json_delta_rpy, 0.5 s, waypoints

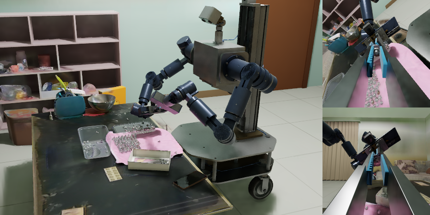R 362 5 206, 4 88 47, 100 -4 0, 12. L 362 29 215, -3 -88 -47, -80 31 -52, 10. Camera 958 1674 848, -33 -88 -34, -94 35 0

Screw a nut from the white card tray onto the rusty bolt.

{"right": {"position": {"x": -2.0, "y": 1.3, "z": 3.3}, "rotation": {"roll": 0.4, "pitch": 0.3, "yaw": 0.4}, "grip": 0.00}, "left": {"position": {"x": 0.3, "y": 0.2, "z": 0.1}, "rotation": {"roll": -0.1, "pitch": -0.1, "yaw": -0.1}, "grip": 0.27}}
